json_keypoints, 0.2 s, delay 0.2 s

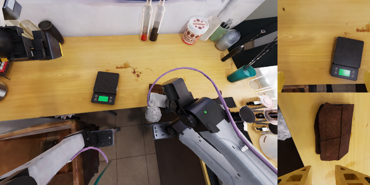R 160 -177 87, 43 -4 -90, 89 -16 44, 23. L 278 249 310, 49 -2 -87, -1 -100 2, 93. Camera 55 -2 544, 31 -9 -95, -11 -99 6
{"right": {"points": [108.1, -171.9, 194.7, 141.2, -173.6, 77.3, 179.4, -180.6, 96.1]}, "left": {"points": [219.4, 251.3, 414.2, 278.1, 192.2, 311.0, 278.9, 305.2, 308.6]}}

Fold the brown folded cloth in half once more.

{"right": {"points": [103.1, -174.4, 222.1, 135.1, -178.4, 104.4, 174.4, -185.3, 123.7]}, "left": {"points": [219.3, 251.3, 414.3, 278.1, 192.2, 311.1, 278.9, 305.1, 308.7]}}
